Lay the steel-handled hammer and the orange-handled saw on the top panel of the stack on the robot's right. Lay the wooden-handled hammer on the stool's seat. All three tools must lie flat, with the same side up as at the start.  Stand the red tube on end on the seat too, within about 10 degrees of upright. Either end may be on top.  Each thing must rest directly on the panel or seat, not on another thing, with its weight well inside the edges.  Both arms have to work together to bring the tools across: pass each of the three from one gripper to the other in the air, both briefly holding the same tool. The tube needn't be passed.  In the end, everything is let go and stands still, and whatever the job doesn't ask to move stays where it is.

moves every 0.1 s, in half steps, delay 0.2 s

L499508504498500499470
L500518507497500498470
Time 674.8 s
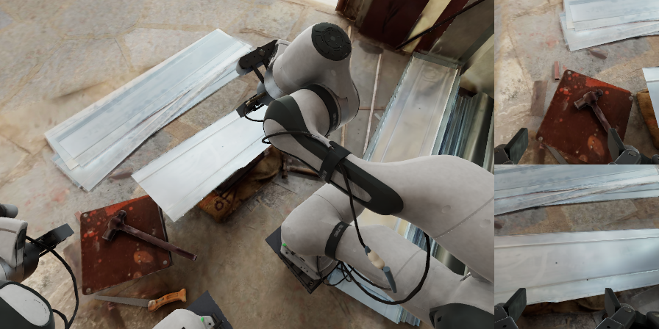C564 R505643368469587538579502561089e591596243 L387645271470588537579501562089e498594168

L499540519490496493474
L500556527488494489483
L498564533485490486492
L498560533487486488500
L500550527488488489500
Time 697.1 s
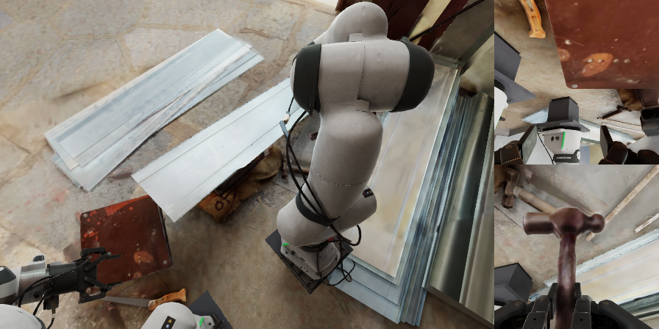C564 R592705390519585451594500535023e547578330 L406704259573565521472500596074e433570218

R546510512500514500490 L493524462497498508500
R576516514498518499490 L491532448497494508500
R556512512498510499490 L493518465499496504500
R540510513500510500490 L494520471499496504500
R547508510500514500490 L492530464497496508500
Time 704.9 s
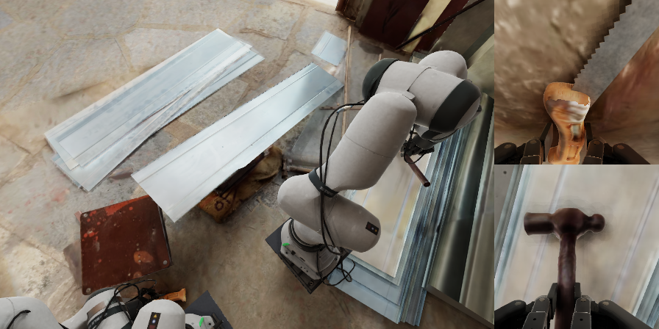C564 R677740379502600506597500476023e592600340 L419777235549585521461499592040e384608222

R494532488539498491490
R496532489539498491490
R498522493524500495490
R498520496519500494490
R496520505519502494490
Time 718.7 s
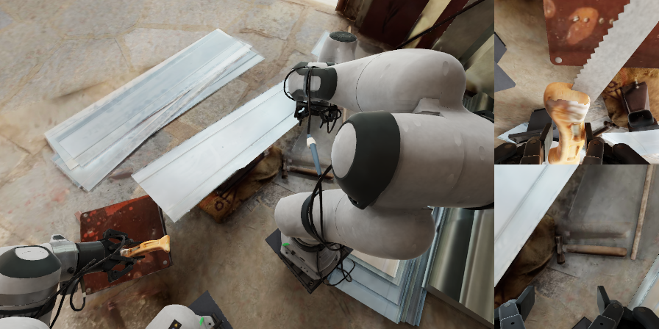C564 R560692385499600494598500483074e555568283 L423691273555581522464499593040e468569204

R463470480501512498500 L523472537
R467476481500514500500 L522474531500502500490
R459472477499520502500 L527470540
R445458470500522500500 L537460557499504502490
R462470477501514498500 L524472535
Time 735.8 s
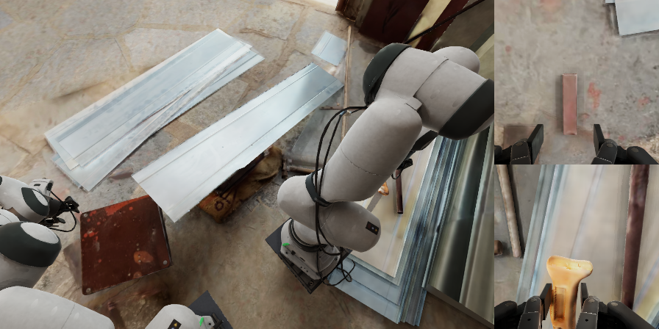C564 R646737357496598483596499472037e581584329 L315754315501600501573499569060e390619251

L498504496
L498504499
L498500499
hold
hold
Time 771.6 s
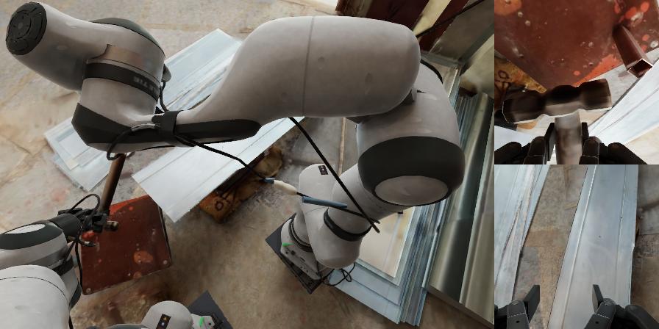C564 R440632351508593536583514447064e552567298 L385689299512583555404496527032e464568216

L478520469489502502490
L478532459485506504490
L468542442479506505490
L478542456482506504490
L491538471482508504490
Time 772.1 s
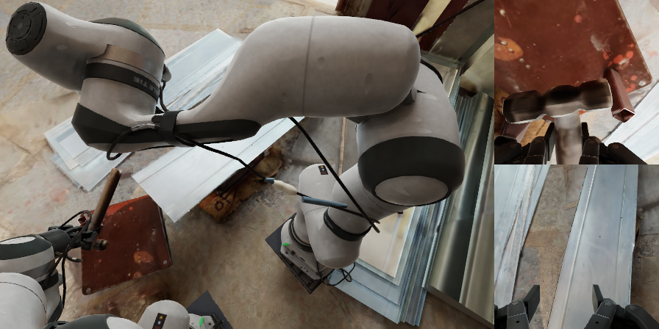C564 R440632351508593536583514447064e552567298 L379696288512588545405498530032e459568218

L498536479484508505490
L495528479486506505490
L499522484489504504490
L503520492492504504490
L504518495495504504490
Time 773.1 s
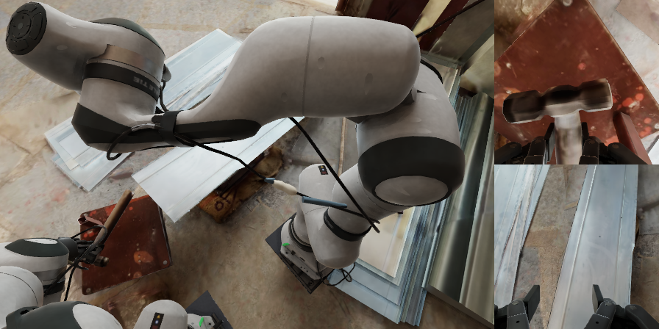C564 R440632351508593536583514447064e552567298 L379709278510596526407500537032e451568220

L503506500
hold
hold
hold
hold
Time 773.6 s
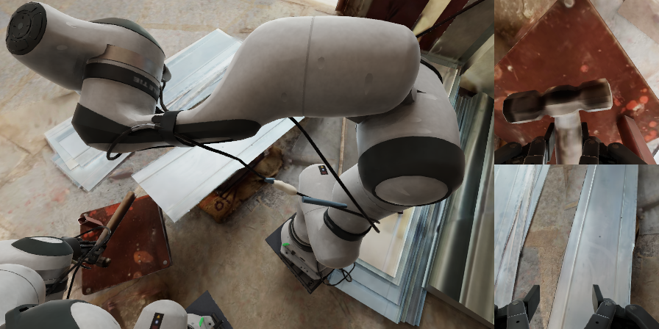C564 R440632351508593536583514447064e552567298 L379710278510597524407500538032e450568221

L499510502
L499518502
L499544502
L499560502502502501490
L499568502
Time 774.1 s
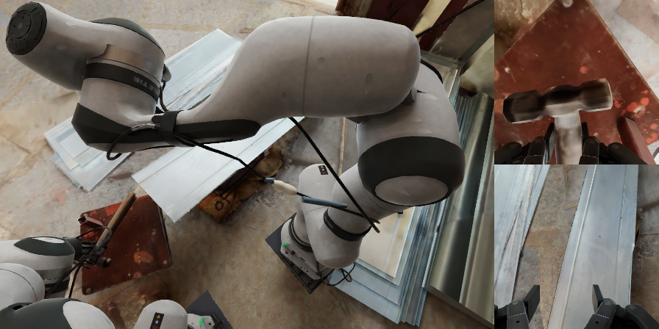C564 R440632351508593536583514447064e552567298 L379713278510597524408500538032e447568221

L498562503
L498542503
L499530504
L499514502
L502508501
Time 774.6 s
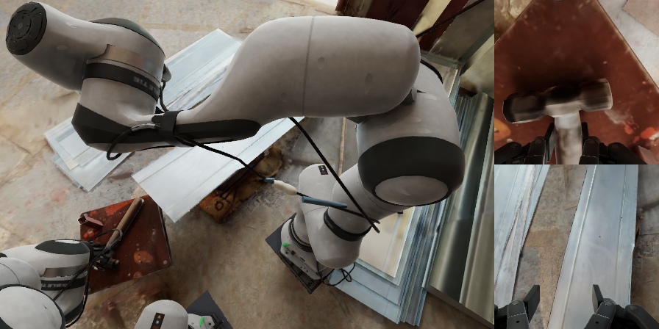C564 R440632351508593536583514447064e552567298 L379728278510596524408500539032e431572224

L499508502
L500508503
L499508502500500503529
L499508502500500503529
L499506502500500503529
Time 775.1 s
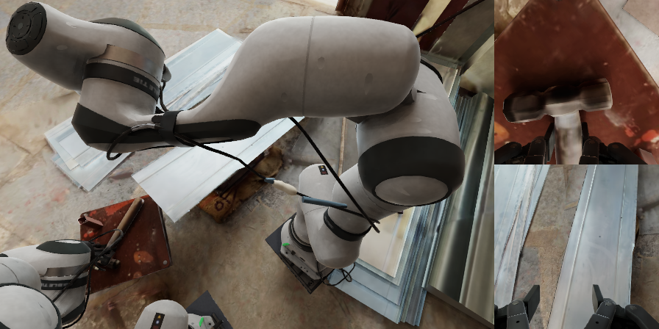C564 R440632351508593536583514447064e552567298 L379728278510596525408499539032e430572225

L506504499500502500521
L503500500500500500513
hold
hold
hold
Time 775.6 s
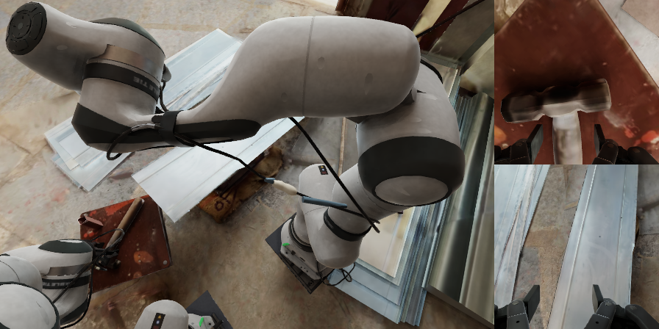C564 R441632351508593536583514447064e552567298 L379729279509596525408499539061e430572225

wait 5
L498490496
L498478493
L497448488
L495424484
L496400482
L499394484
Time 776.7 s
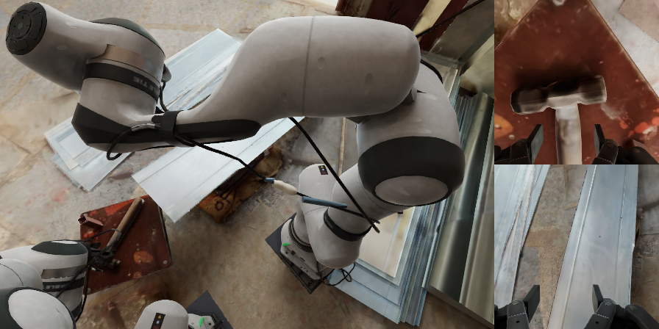C564 R440632351508593536583514447064e552567298 L377719277508596525408498539061e440570223

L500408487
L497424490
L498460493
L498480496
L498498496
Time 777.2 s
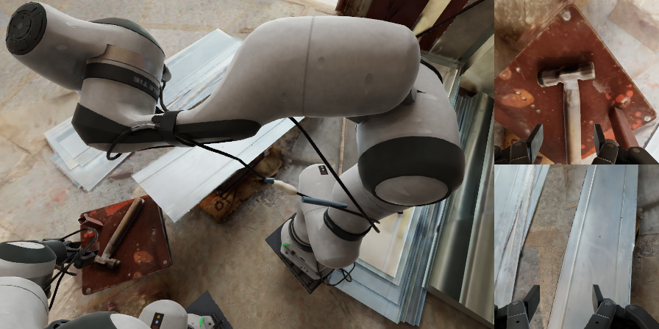C564 R440632351508593536583514447064e552567298 L377698275508596525408498539061e461568218

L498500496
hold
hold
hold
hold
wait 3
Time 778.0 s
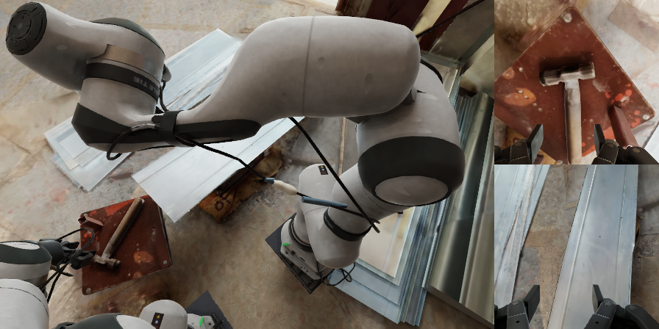C564 R440632351508593536583514447064e552567298 L377697274509597525408498539061e463568217

hold
hold
hold
hold
hold
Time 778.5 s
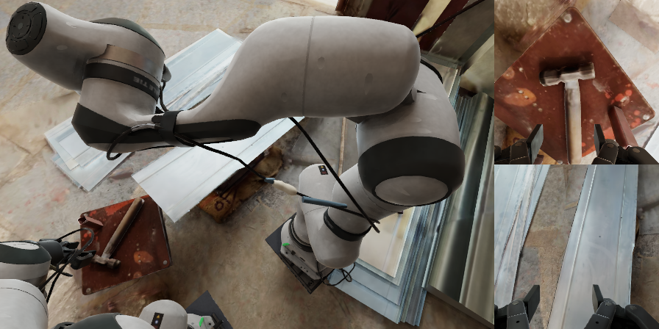C564 R440632351508593536583514447064e552567298 L377697274509597525408498539061e463568217

hold
hold
hold
hold
hold
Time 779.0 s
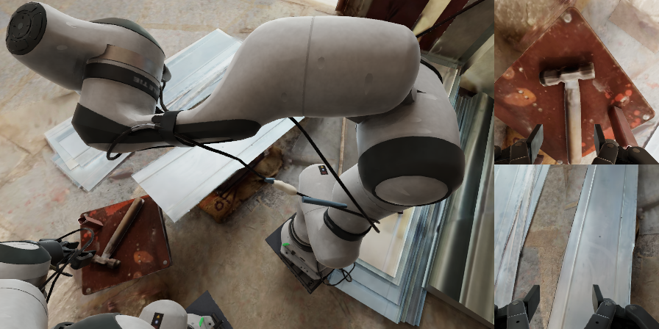C564 R440632351508593536583514447064e552567298 L377697274509597525408498539061e463568217

done
